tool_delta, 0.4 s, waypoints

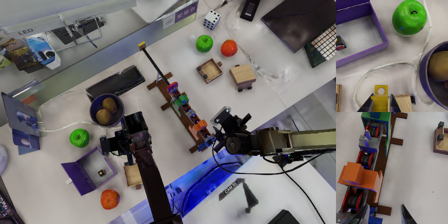R 191 859 156, -42 77 48, 72 -4 70, 30. L -183 923 97, -61 79 -1, -20 -14 97, 17. Camera 1062, 1 97 23, 100 -1 0

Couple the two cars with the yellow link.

R481596487530497458501 L439549368463500540483
